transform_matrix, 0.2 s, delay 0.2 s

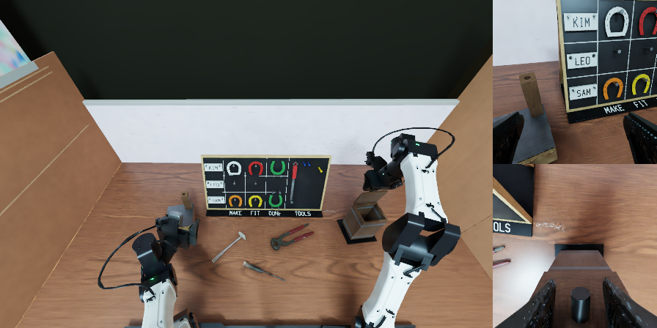R 432 -384 228, 25 5 -97, 12 -99 -2, 40. L 311 298 199, 95 -23 -21, -23 -97 1, 81. Camera -44 65 849, 69 3 -72, 2 -100 -2
right matrix: 0.961 0.122 0.249 0.432 0.112 -0.992 0.053 -0.384 0.254 -0.023 -0.967 0.228; gripper: 0.040
left matrix: 0.204 -0.233 0.951 0.311 -0.042 -0.973 -0.229 0.298 0.978 0.007 -0.209 0.199; gripper: 0.081

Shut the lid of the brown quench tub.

right matrix: 0.961 0.109 0.255 0.431 0.106 -0.994 0.028 -0.384 0.257 0.000 -0.966 0.230
left matrix: 0.204 -0.233 0.951 0.311 -0.043 -0.973 -0.229 0.298 0.978 0.006 -0.208 0.199; gripper: 0.082
